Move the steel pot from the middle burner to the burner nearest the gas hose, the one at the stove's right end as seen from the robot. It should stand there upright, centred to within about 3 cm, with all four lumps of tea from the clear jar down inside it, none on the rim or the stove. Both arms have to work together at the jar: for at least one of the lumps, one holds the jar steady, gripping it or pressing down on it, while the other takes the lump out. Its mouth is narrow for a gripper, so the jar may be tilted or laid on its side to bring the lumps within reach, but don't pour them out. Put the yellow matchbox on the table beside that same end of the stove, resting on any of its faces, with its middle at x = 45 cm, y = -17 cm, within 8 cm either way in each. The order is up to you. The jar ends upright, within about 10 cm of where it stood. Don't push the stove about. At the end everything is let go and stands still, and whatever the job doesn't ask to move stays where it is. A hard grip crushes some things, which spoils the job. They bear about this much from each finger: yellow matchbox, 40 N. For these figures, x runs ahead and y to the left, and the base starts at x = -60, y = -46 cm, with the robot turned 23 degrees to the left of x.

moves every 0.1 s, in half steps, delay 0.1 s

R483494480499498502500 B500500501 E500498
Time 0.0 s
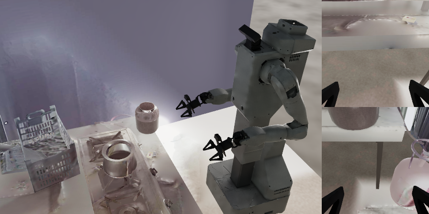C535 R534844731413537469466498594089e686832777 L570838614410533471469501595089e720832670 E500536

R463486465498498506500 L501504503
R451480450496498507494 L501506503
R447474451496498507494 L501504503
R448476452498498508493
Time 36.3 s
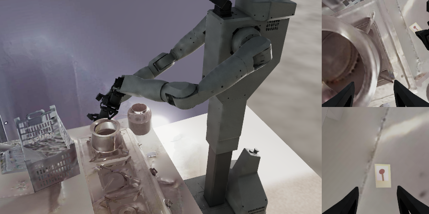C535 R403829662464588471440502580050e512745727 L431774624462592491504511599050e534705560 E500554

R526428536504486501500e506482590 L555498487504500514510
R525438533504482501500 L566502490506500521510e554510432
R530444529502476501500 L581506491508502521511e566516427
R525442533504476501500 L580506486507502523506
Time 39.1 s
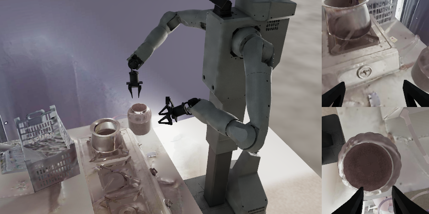C535 R463789694505594465401501488037e523702794 L498778626410543503504500600074e607741534 E500554

R505504504 L504506501
R499504502 L515520511
R498506499 L496498499
R502510501 L488492492e535526522
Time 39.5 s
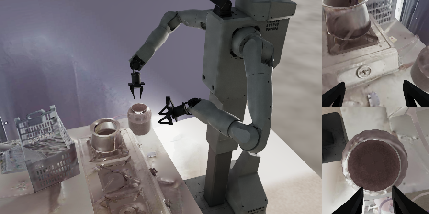C535 R465791695506594466401501487037e524702795 L499779627410543503504500600074e610744536 E500554

R506512502 L495498496e540532526
R504512501 L510512503
R500504500 L516520509
R496500501 L494498494e514512509
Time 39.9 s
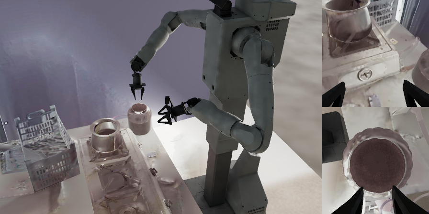C535 R467794695506594466401501487037e525702795 L500779627410543503504500600074e614747539 E500554

R492496499 L483486488e512512508
R492496498 L497498497
R492496499 L508512507
R492496499 L503508503
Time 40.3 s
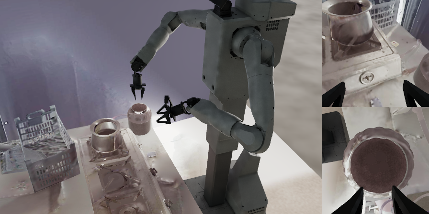C535 R467794695506594466401501487037e525702795 L498777626409541502503501600074e615747539 E500554

L497500497
L495498496
hold
hold
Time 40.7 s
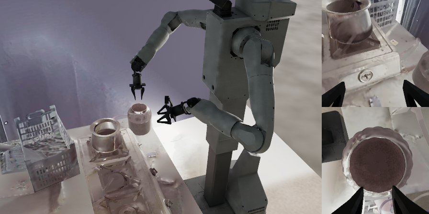C535 R467794696505594466401501487037e524702795 L498777626409542503503500600074e615748540 E500554

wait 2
R501506496500484500489
R502510492502468501489
R499510489503464499495
R494508481500464500500
R492506480497464501500
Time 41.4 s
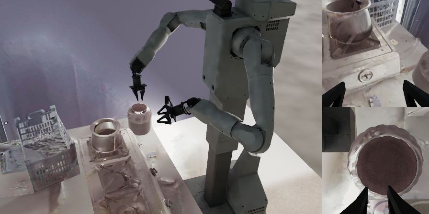C535 R469796696513594469406502466025e523703793 L498777626409542503503500600074e615748540 E500554

R495508484499464502500
R498510487502464501500
R499512485500462500500
R495510482500462500500
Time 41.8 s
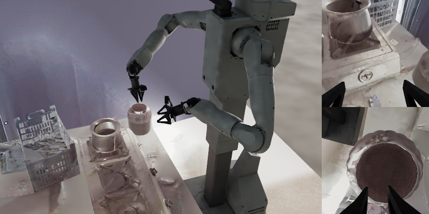C535 R469797694520594473418501442025e519705789 L498777626409542503503500600074e615748540 E500554

R495510484500462500500
R497510482500462500500
R499512483502462501500e483526469
R499514483502462501500e485526470
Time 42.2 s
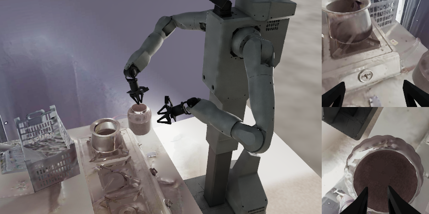C535 R469799692527594481437502422025e515707784 L498777626409542503503500600074e615748540 E500554

R501518479500464500500
R510528489501470498500
R508524490501476498500
R503520490501484498500
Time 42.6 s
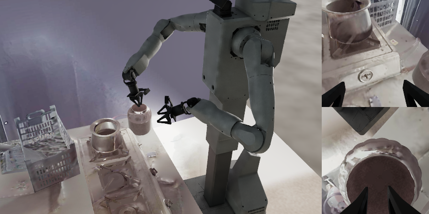C535 R470802690530594488458502409025e512710779 L498777626409542503503500600074e615748540 E500554

R502520492503490499500
R504524493
R506522496
R505522497
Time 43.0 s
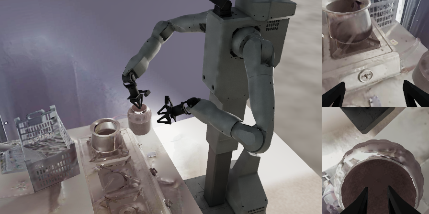C535 R470805689531595490463503407025e511712776 L498777626409542503503500600074e615748540 E500554

R507522498
R508522496
R508520496
R506520496
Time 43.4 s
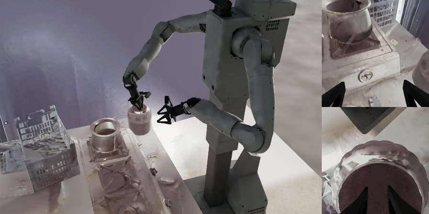C535 R471808689531595491463503407025e511713776 L498777626409542503503500600074e615748540 E500554

R503516497
R501510496
R501506496
R499506497
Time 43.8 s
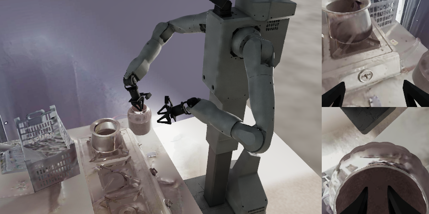C535 R472809688531594491463503407025e511713775 L498777626409542503503500600074e615748540 E500554

R501504498
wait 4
R503510499
R504516499
R506520500
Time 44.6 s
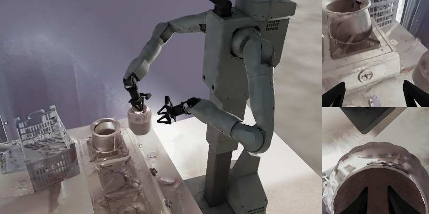C535 R472810688531594490463503407025e511714775 L498777626409542503503500600074e615748540 E500554

R508520502
R506520502
R504518499
R504514499
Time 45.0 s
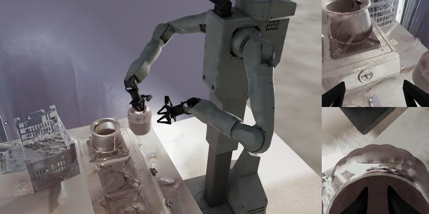C535 R473813688531594491463503407025e511715775 L498777626409542503503500600074e615748540 E500554

R502508501
R499506502
R499504502
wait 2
R502510501
R504518499
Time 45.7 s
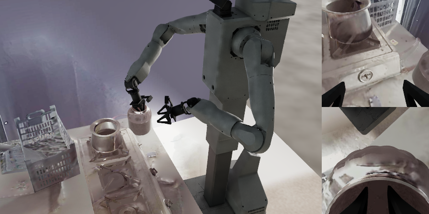C535 R473814688531594491464503407025e511716774 L498777626409542503503500600074e615748540 E500554

R506522500
R508522501503502499500
R508516501503504497500
R508514502503506497500
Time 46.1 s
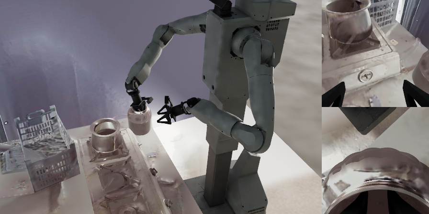C535 R474817688532594491463503407025e511717774 L498777626409542503503500600074e615748540 E500554

R509516505506508496500
R510516508506508496500
R510516508503502497500
R511516506
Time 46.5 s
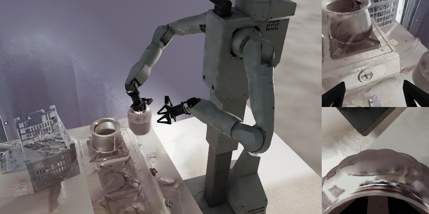C535 R474818687532594491459505409025e511718773 L498777626409542503503500600074e615748540 E500554

R511518506496492501500
R513518506491484503500
R516518509494486504500
R515516511499492504500
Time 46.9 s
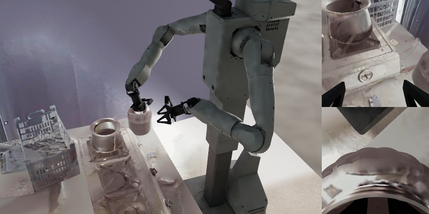C535 R474819686530595488464500407025e512718773 L498777626409542503503500600074e615748540 E500554

R515516513506502502500
R513516517514512502500
R515516518516514503500
R513516517515512505500
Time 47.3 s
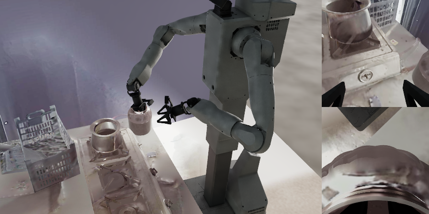C535 R474820687526596490461501408025e512717774 L498777626409542503503500600074e615748540 E500554

R513518517509500505500
R514520515503490503500
R513520517499486502500
R516520516502486501500
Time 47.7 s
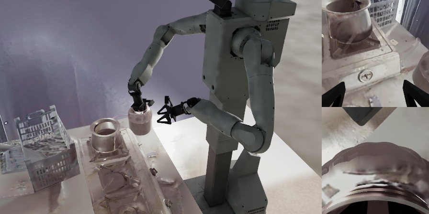C535 R473819687521597492461501408025e512717774 L498777626409542503503500600074e615748540 E500554

R517520518504490499500
R517520518505496497500
R517518518
R517518518
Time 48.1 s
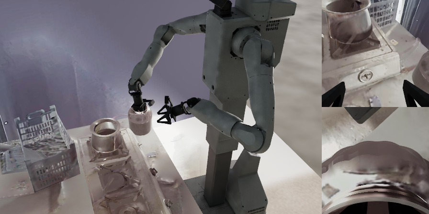C535 R473820687520598492465499406025e512717775 L498777626409542503503500600074e615748540 E500554

R518518516
R518518516
R518518516
R518518516
R518520516505504497500
R520520515503512497500
R523522514504516495500
R522522516504518495500
R520522517505502497500
R517522520506486500500
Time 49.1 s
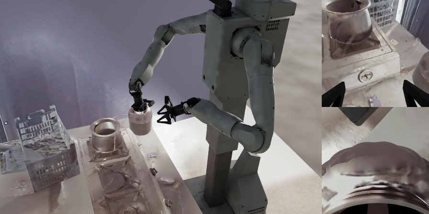C535 R473820687520597490457499410024e513717775 L498777626409542503503500600074e615748540 E500554

R517522520506476502500
R516520522508476502500
R516520522507492498500
R517520520508508494500
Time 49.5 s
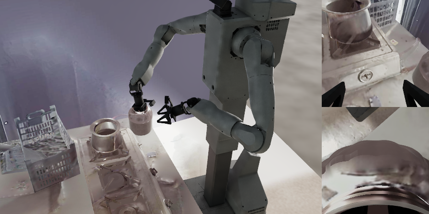C535 R473820687518598492468498405024e513717775 L498777626409542503503500600074e615748540 E500554

R517518520509516492500
R517518518507516492500
R515518518506510496500
R513520517505504497500
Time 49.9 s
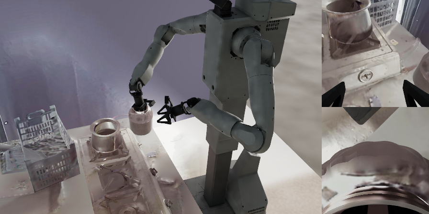C535 R474820687520598492461501408024e513717775 L498777626409542503503500600074e615748540 E500554

R514520515
R514518515
R511518516
R513518517
R514520515
R512518514
R512518514505502497495
R513520517505502497495
R511518516503500497492
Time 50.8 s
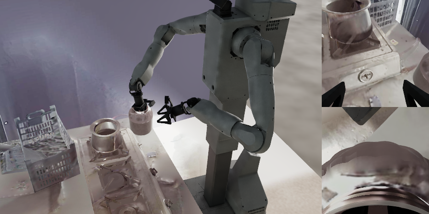C535 R474820688521598492460501408022e513717775 L498777626409542503503500600074e615748540 E500554

R512516514503500497492
R512518514505500497495
R500500500500500500506
hold
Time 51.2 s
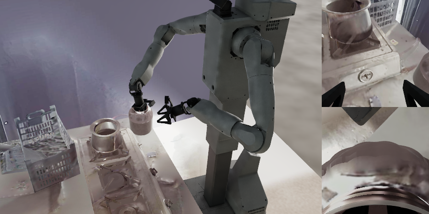C535 R474820688521598492460501408022e513717775 L498777626409542503503500600074e615748540 E500554

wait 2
R500496500
R498488499
R492466504
R484446503
